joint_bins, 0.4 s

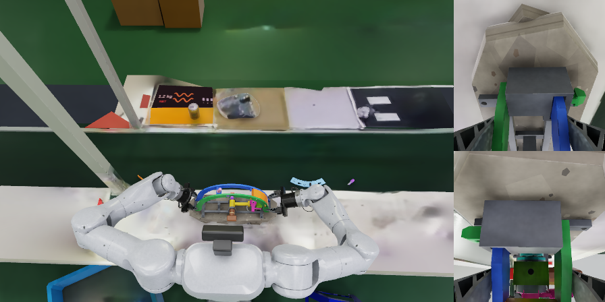R joints 119 27 -147 -79 -141 17 -65, 348 -182 87, -1 87 -50, -100 -1 1, 51. L joints 21 -23 8 -104 149 -19 47, 346 152 88, 0 -49 -87, 100 1 0, 52. Camera -124 -32 1317, 53 4 -85, 3 -100 -2

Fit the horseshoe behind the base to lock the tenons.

128 129 128 129 127 129 129 202 128 127 128 131 127 131 129 203
